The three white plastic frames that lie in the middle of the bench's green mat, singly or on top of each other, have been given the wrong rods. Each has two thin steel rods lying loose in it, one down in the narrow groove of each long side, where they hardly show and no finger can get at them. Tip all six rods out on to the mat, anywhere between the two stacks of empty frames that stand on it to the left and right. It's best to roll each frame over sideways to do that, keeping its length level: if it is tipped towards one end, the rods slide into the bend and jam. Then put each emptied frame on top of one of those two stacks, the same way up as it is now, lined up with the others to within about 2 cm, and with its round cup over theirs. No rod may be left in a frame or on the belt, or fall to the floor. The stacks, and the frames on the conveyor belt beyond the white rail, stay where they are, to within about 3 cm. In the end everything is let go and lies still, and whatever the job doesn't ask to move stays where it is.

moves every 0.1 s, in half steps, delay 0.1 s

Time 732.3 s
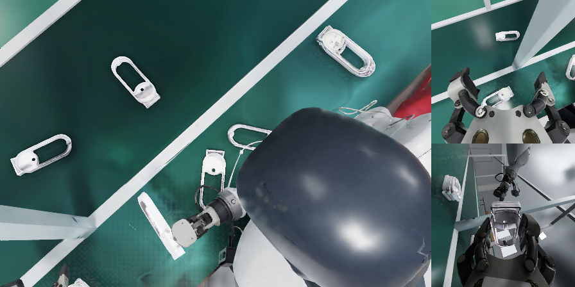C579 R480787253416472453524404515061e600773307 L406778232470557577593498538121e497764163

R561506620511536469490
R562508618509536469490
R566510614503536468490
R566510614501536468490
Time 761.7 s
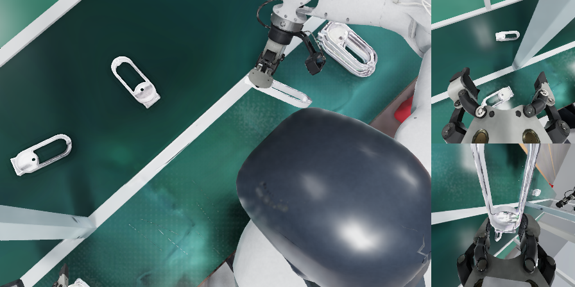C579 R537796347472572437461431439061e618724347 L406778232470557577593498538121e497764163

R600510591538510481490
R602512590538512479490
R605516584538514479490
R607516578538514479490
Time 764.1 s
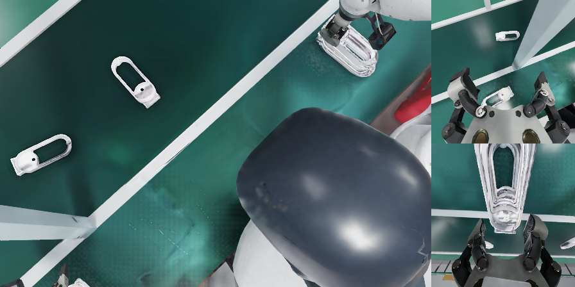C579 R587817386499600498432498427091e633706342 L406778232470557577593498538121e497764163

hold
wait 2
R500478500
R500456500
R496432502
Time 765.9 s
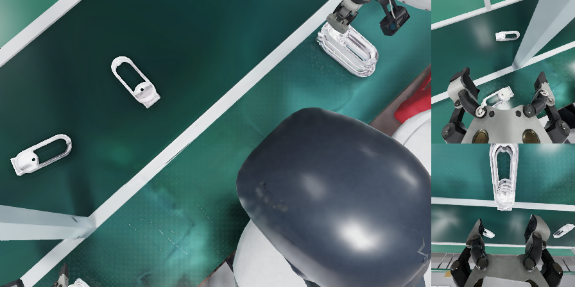C579 R586795386499600498432498427092e640700337 L406778232470557577593498538121e497764163

hold
hold
hold
hold
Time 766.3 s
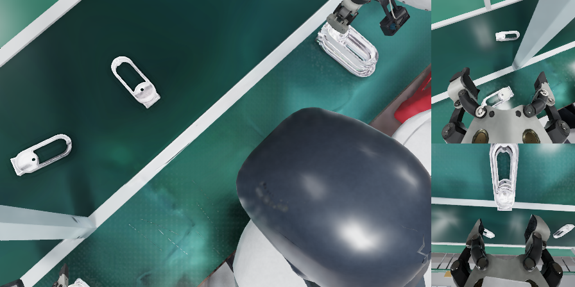C579 R587795386500600498432498427092e640700337 L406778232470557577593498538121e497764163

hold
hold
hold
hold
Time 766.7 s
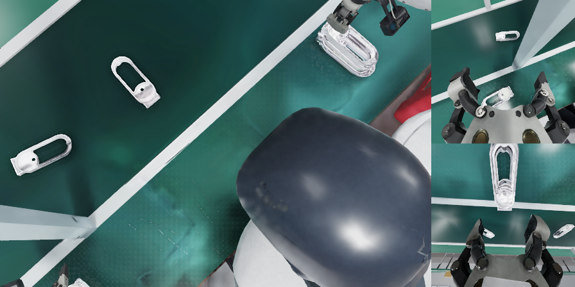C579 R586795386500600498432498427092e640700337 L406778232470557577593498538121e497764163

done
